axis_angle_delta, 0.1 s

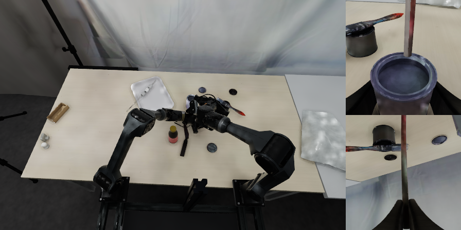R 366 -143 211, 72 -36 -59, 49 87 7, 6. L 367 -130 31, 11 -95 -28, -99 -12 0, 57. Camera -148 30 931, 52 2 -86, 4 -100 0

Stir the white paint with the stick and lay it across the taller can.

right position: 0.2 0.0 -0.7; rotation: -0.59 0.60 -0.54 0.1; gripper: 0.0
left position: 0.0 0.0 0.0; gripper: 1.6
